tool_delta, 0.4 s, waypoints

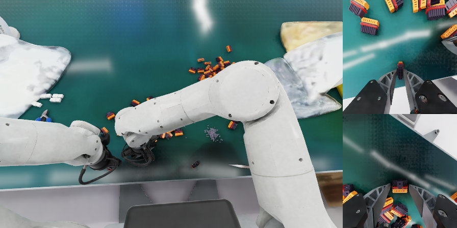R -114 696 208, 0 100 0, -84 0 -54, 44. L -246 678 142, 0 100 -1, 98 0 -20, 14. Camera 713, 0 88 48, 100 0 0

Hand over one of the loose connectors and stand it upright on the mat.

R500500503500500500501 L501501502500500500493
